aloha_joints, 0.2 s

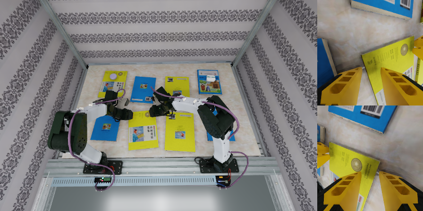R joints 42 116 74 -24 -16 28, 305 34 21, 11 48 -87, 34 -84 -42, 37. L joints -6 92 44 -26 26 -3, 289 194 21, 18 -45 -87, -19 -89 42, 37. Camera -102 2 848, 49 1 -87, -1 -100 -1
[-0.097, 1.605, 0.777, -0.451, 0.448, -0.059, 0.40, 0.725, 2.017, 1.297, -0.416, -0.286, 0.481, 0.40]

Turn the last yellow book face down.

[-0.126, 1.639, 0.778, -0.456, 0.442, -0.088, 0.40, 0.749, 2.055, 1.324, -0.436, -0.273, 0.503, 0.40]
